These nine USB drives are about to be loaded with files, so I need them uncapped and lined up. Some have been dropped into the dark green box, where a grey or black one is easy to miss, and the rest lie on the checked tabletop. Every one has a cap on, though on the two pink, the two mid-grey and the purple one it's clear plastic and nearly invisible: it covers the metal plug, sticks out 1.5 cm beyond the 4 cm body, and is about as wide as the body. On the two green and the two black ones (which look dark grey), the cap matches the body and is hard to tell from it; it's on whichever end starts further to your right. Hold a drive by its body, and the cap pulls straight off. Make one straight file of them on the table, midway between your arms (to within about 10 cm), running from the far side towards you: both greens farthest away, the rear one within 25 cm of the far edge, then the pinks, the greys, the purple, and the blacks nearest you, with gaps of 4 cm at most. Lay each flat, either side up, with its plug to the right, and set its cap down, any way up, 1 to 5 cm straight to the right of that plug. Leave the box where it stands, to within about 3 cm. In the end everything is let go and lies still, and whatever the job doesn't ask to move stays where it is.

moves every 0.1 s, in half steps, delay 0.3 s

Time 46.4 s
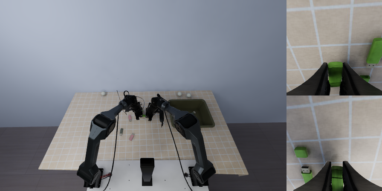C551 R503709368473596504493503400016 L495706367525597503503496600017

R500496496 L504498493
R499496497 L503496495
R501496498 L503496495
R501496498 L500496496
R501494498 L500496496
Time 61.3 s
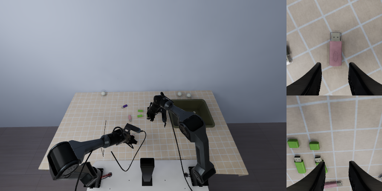C551 R506700362471596499495498400033 L473705321517593532590499456033

L499526506500498500500
L500524504
L500518504
L498518503
L498520503
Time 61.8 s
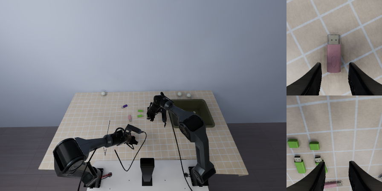C551 R506700362471596499495498400033 L473709321517593533590499456033

L498520503
L496514502
L496508502
L496506502
L495506502
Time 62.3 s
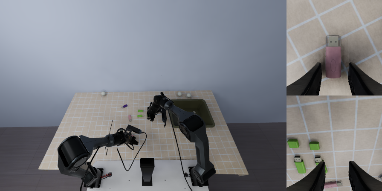C551 R506700362471596499495498400033 L474712322518593533590499456033

L496504502
L496504502
L496504502
L497504501
L497504501
L497504501
L497504501
L497504501
L496504500
L497504501
L497502501
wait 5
R500500500502500501508 L497502501500498500466
R500500500499500502508 L499502502500498500466
L500500500500498500481
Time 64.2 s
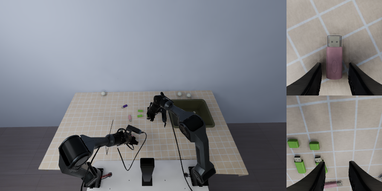C551 R506700362471596499495498400033 L473713322517593533590499456033

L500500500500500500482
R501498503 L500502500500500500482
R502498505 L500502500499500502482
R502498505 L502482508497508501490
R502498505 L505462516497514501490
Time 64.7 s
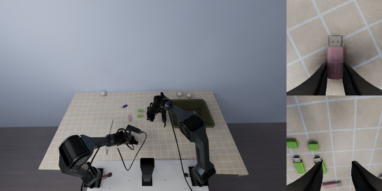C551 R505700361470596499494497400041 L473713322517593533590499457019

R502498505 L508456530497528501490
R502496505 L514454540497538501490
R502498505 L519462548500546500490
R502498505 L522468550498550499490
R502496505 L522478550498552499490
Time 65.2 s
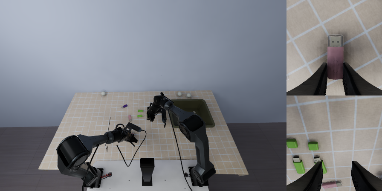C551 R505701361470596499495497400041 L473708327519594529585499447019

R502496505 L523482548498552499490
R502498505 L523486548498552499490
R502496505 L523488548499550497490
R500496504 L526490547500550496490
R502496505 L529490546499550493490
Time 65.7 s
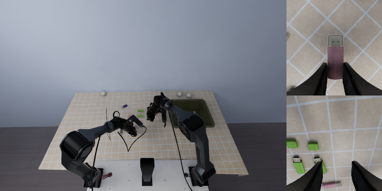C551 R505701361470596499495497400041 L477704338528594520562498422018

R500496504 L531492547502550492490
R500496504 L531492547502550492490
R502496505 L531496543503550490490
R502496505 L534498542503550490490
R500496504 L536502541504550489490
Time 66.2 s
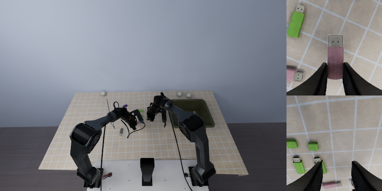C551 R505701361470596499495497400041 L481704351536593511534498406019

R500498504 L538504538504548489490
R502496505 L530500524503536490490
R497510505 L527502513500522491490
R493518505 L526504508499514493490
R493524505 L527504506498510495490
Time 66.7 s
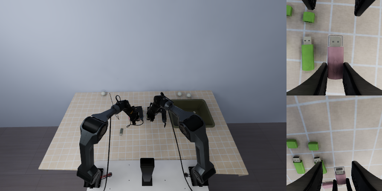C551 R505701361470596499495497400041 L486707361542591501502500400019

R491524504 L526504503500508496490
R493518501 L521498500500506496490
R492516498 L517494498500504496490
R492518498 L515490497
R492520498 L515490497
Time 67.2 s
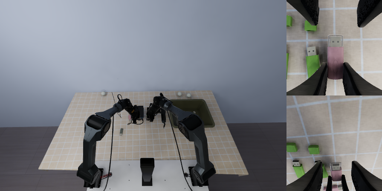C551 R505704362470595499494497400041 L488709363544590499498500400019

R493522496 L514488499
R493516496 L513490498
R496510495 L513490498
R498506496 L513490498
R498504496 L513490498
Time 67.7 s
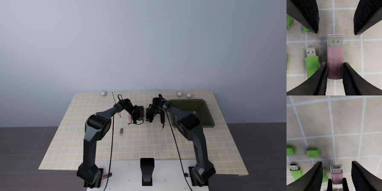C551 R503707362470595499494497400041 L489710363544590499498500400019

R499504497 L513490498
R499504497 L513490498
R499502497 L509492496
R498504496 L505496496
R498504496 L502496497
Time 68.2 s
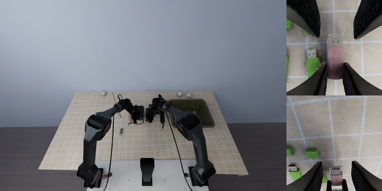C551 R503707362470595499494497400041 L490709363545589499497501400019

R499502497 L502496497
R499502497 L501496498
R499502497 L502498497
R498502496 L502498497
R498502496 L500498496
R499502497 L500498496
R499502497 L499498497
L499498497
L500498496
L499498497
hold
L500498496
L500498496
L499498497
hold
L500498496
L499498497
R500504504 L500498496
R500506509 L499498497
R500504509
R500500509 L500498496
R499494511 L499498497
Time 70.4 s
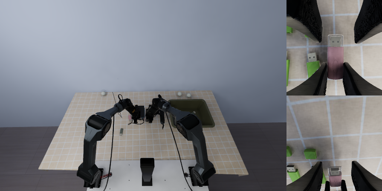C551 R503709362471596498495496400041 L490709363545589499497501400019

R499492511 L500498496
R499492511 L500498496
R500492509 L499498497
R500492509
R500492509 L500498496
R500492509 L499498497
R500492509 L499498497
R498494508 L499498497
R499494506 L500498496
R500496504 L500498496
hold
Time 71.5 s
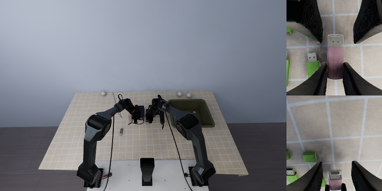C551 R503709362471596498495497400041 L490709363545589499497501400019

hold
hold
hold
hold
hold
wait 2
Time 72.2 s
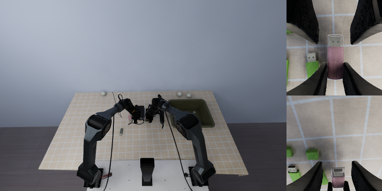C551 R503708363470595499495497400041 L490709363545589499496500400019

R500502500502502501460
R500502500502500501460
R501502498500500500473
R502500501501500498483
R502500501501500498483
R502500501500500500483
R507500499 L497498498
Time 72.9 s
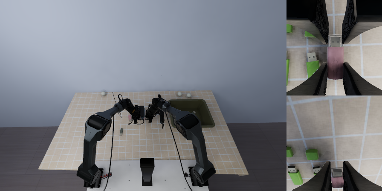C551 R503709363470595499495497400018 L490709363545589499497500400019

R513500501 L492500498
R522500501 L485500498
R532498500 L477502501
R540498502 L472504500
R545500505 L467506502
R541500505 L469506503
R532498500 L474504506
R513504494501498489490 L484506507501498507490
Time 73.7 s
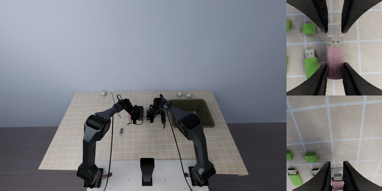C551 R507708363469595498494496400018 L488709362546589498495500400019

R498510492502500485490 L493510508499498513490
R490512490500500484490 L498512508500498516490
R487514490498500483490 L500514509502498517490
R492512491498500487490 L498516508500498512490
R497514489496500491490 L497518510500498509490
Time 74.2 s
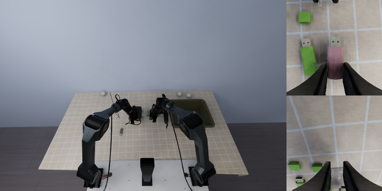C551 R510709364474597500493498400018 L485709361542591497494499400019

R499516490497500494490 L499520511502498505490
R499520490498498495490 L500522509
R499518490 L499520511
R499512493 L498518512
R499510493 L495518513
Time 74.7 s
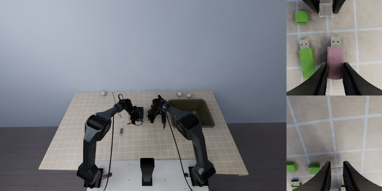C551 R508711363478598499492497400018 L486710361537593496494498400019

R499508493 L496516511
R501508494 L496514511
R501506494 L496514511
R501506494 L495514513
R501506494 L495514513
R501506494 L496512511
R501506494 L497508510
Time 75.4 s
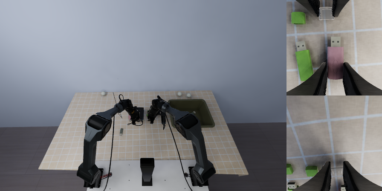C551 R508712363479598499493497400018 L486711361537593496493498400019

R501506494 L496508511
R501506494 L497508510
R501504494 L497508510
R503504495 L497508510
R503504495 L495508509
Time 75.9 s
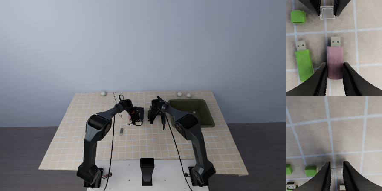C551 R507712362479598499493498400018 L486711361537593496494498400019

R503504495 L495508509
R503504495 L495506509
R502504497 L496506507
L496506507
L496506507
L496504507
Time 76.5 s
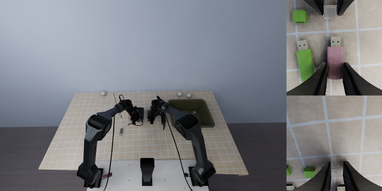C551 R508713362480598499493497400018 L486712361537593496494499400019

L496504507
L497504505
L499502506
L497502505
L497502505
L497502505
R500500500498500499517 L497502505499498502516
R500500500498500499517 L497502505499498502516
R500498500500500500514 L499502506502498501513
L499500506
L499500506
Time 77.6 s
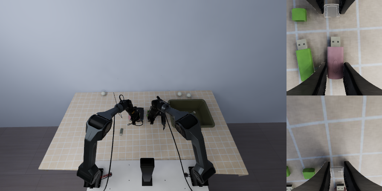C551 R508713362480598498493497400032 L486712361536593496495498400032

L500500504
hold
R500492500 L494484503496490502500
R500486500 L488466505494482503500
R500480500501500503500 L487458506490470506500
R501476498 L487454506487462506500
R502472497 L485456505487456506500
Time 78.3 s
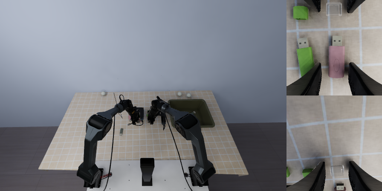C551 R508713362480598498493497400033 L485712362535594497499497400033

R503472495498500503500 L483458506486452508500
R505472491 L483458506486452508500
R505470491497500505500 L482458508486452508500
R504466489499500506500 L481460505487452506500
R504466484499500506500 L480460507489452507500
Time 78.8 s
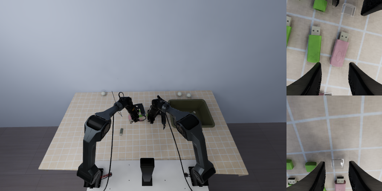C551 R508709362479598500494498400033 L483705362530595497528488405033

R504464481499498506500 L479460509492450507500
R504464481496498507500 L475460511492450507500
R504464481496498507500 L475460511494450506500
R504466481496500507500 L472462512495450504500
R502472480499500506500 L472462512498448503500
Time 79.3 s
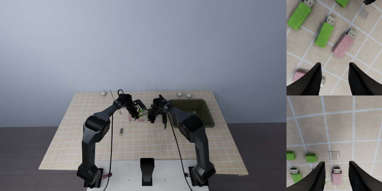C551 R508703360476597501494499400033 L480699361526597499558483421033

R500480479499500506500 L470464513500448504500
R497484480499498506500 L467468513498448503500
R493486480499498506500 L465474512497450505500
R490484481501498507500 L464486512495450504500
R489484480501498507500 L464492512494450506500
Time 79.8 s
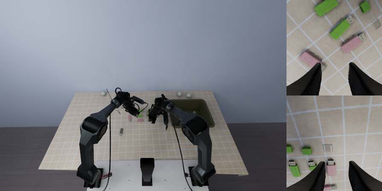C551 R509699356474596500494498400033 L476694363522597504583484446033

R488488484501498507500 L468502512494450506500
R486492488501498507500 L472512509494450506500
R489498491 L477520508492450507500
R490500494 L481528505491448508500
R489502496 L484534505491448508500
